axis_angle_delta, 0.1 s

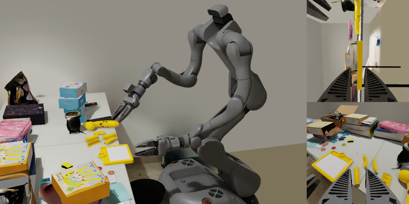R 595 -53 125, 72 35 -60, 43 -90 0, 42. L 537 140 10, 100 0 -1, -1 0 -100, 38. Base. Camera 1014 1696 881, -32 -88 -34, -94 34 0

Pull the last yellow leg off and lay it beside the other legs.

right position: 0.0 0.0 0.0; rotation: 0.81 0.49 -0.32 0.1; gripper: 4.3
left position: -1.2 0.0 -0.2; gripper: 4.0
